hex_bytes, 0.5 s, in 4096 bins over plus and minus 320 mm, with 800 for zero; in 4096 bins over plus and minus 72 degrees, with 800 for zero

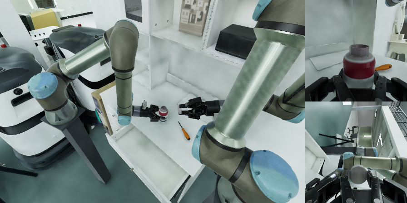R 144 536 495, -99 14 8, -14 -99 1, 43. L 78 789 681, 98 21 2, 3 0 -100, 63. Camera 870, 0 70 72, 100 0 0

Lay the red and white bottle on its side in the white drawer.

800800800800800800F7A7C57FD80C800800800BAC
